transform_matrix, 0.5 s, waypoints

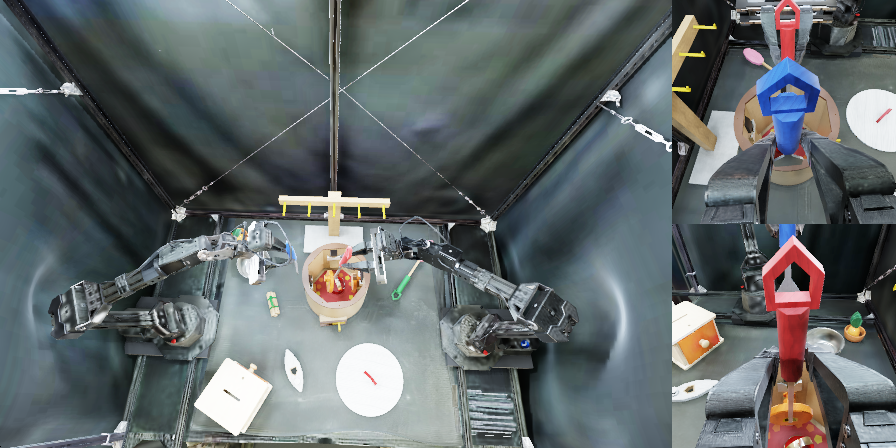R 143 -42 319, -11 98 -17, 99 12 1, 17. L 129 102 378, 14 -84 -52, -99 -14 -3, 17. Camera -204 -17 1252, 44 0 -90, 3 -100 1
right matrix: -0.029 0.993 -0.112 0.143 0.168 0.115 0.979 -0.042 0.985 0.010 -0.170 0.319; gripper: 0.017
left matrix: 0.051 -0.990 0.135 0.129 -0.520 -0.142 -0.843 0.102 0.853 -0.027 -0.521 0.378; gripper: 0.017

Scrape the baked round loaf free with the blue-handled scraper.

right matrix: -0.025 0.994 -0.105 0.146 0.168 0.107 0.980 -0.041 0.985 0.007 -0.170 0.323; gripper: 0.000
left matrix: 0.057 -0.990 0.131 0.126 -0.524 -0.141 -0.840 0.106 0.850 -0.021 -0.527 0.377; gripper: 0.000
